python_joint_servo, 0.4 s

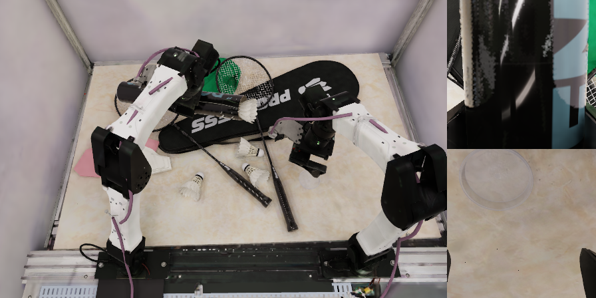R joints 20 93 71 -63 -6 -50, 268 -215 104, 2 13 -99, 94 -33 -2, 83. L joints -28 116 118 -79 -32 -104, 417 155 196, 40 38 -83, 91 -25 32, 63. Camera -158 20 953, 48 3 -88, 0 -100 -4
right.servo_j([0.358, 1.619, 1.243, -1.101, -0.101, -0.866])
right.gripper.move(0.083)
left.servo_j([-0.494, 2.016, 2.053, -1.383, -0.560, -1.811])
left.gripper.move(0.063)

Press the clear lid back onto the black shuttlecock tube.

right.servo_j([0.424, 1.658, 1.178, -1.051, -0.013, -0.797])
right.gripper.move(0.082)
left.gripper.move(0.022)
